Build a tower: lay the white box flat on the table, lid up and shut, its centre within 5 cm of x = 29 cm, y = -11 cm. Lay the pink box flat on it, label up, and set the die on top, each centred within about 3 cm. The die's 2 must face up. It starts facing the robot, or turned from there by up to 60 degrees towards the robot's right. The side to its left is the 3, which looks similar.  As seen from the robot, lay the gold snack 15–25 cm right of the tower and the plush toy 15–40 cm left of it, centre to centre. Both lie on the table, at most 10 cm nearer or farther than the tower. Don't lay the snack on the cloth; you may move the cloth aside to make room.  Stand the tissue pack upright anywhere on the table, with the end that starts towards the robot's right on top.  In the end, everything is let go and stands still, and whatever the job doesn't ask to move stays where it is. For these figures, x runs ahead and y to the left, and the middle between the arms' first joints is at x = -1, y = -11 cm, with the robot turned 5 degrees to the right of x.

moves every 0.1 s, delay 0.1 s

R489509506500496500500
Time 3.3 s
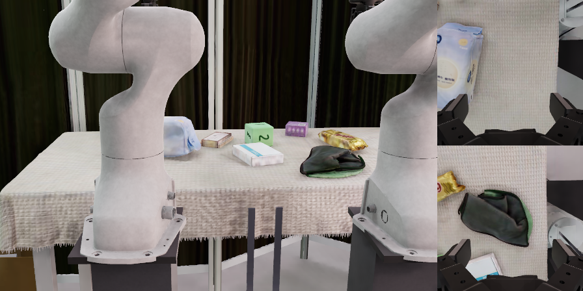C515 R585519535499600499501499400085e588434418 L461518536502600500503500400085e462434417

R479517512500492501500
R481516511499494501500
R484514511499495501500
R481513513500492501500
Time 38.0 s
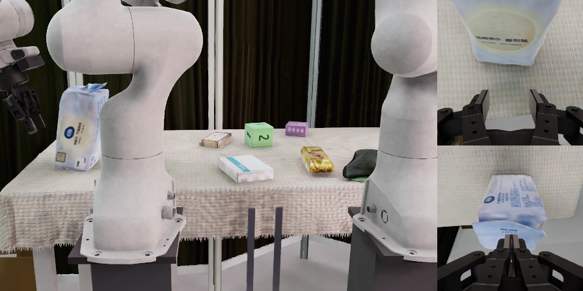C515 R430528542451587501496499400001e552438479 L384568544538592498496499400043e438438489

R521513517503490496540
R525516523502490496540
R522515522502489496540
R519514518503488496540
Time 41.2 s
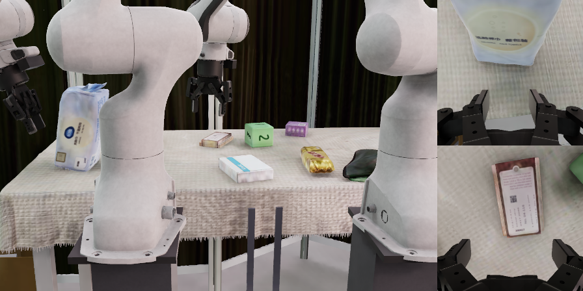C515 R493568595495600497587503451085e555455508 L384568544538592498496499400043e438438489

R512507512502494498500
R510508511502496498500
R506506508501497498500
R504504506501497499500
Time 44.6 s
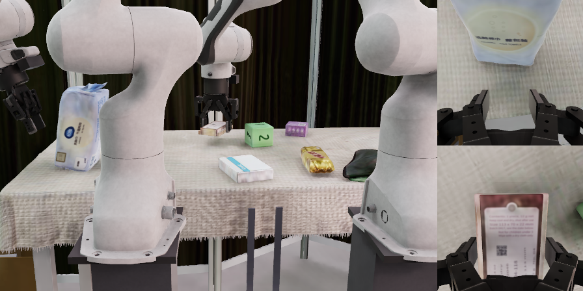C515 R499579602500600500593500462068e554462513 L384568544538592498496499400043e438438489

R501513498
R500507500
R500496501
R500497500
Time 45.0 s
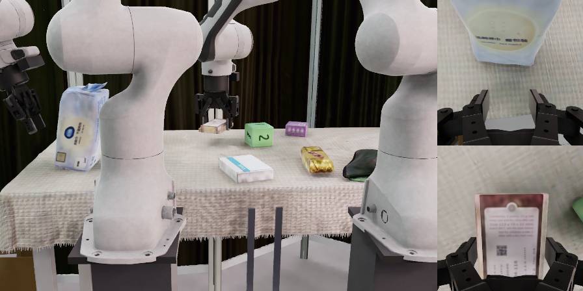C515 R499580602500600500593500462068e554461513 L384568544538592498496499400043e438438489

R500502499
hold
hold
hold
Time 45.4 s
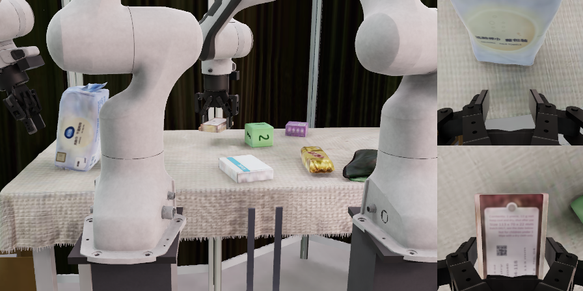C515 R499579602500600500593499462068e554460513 L384568544538592498496499400043e438438489

R503500489500497500490
R506499478500493500490
R509497467501491500490
R509496465501491500490
R510498464500490500490
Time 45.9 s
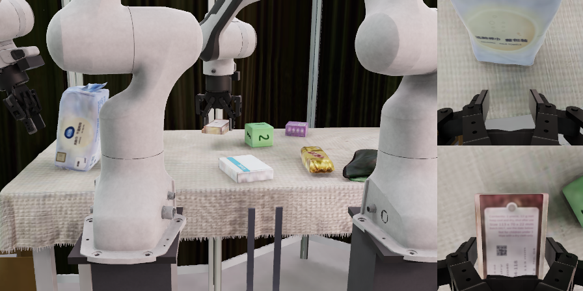C515 R501579594501600500595499470068e556455509 L384568544538592498496499400043e438438489

R506499478500494501490
R507498480500494501490
R508498474500492500490
R510498463500490500490
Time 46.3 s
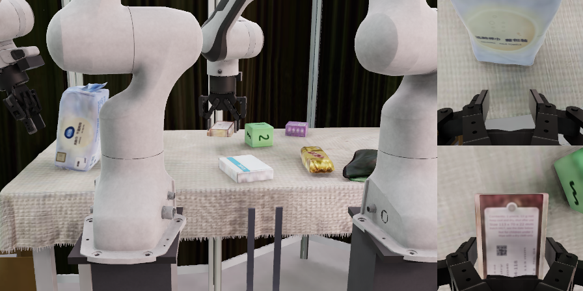C515 R504578582501600500599499483068e560448503 L384568544538592498496499400043e438438489

R506497476501494501490
R507498479500495501490
R508499474500492500490
R509498462500490500490
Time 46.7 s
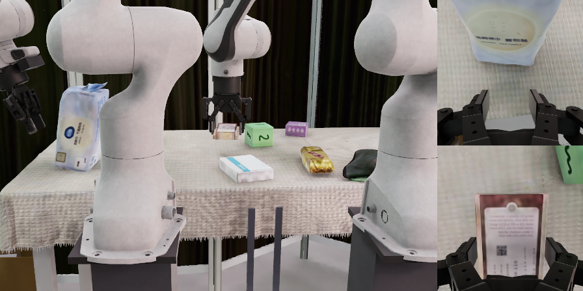C515 R507577570500600500600500495068e562442497 L384568544538592498496499400043e438438489

R506497475501494500490
R507497479500494500490
R508499475500491500490
R510498463500490500490
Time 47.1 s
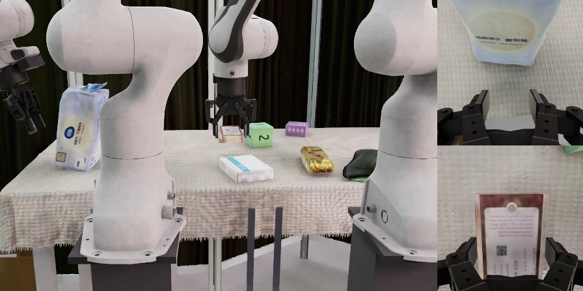C515 R509577559501600500600499507068e565438491 L384568544538592498496499400043e438438489

R506497476500495501490
R506498480500495501490
R507499476500491501490
R510499464500491500490
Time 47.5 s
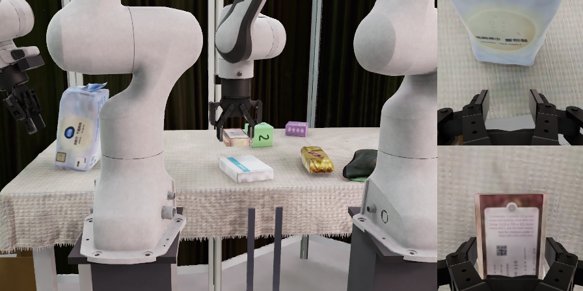C515 R512576550500600500599500516068e567434485 L384568544538592498496499400043e438438489

R509498465500492500490
R507500472500492500490
R506501476500493501490
R504500484500496501490
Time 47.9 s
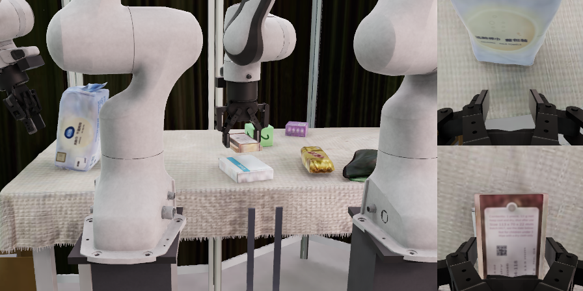C515 R515576534501600500595499531068e570431477 L384568544538592498496499400043e438438489

R503505491500498501490
R501510495500498500490
R501513494
R501509495500499500490
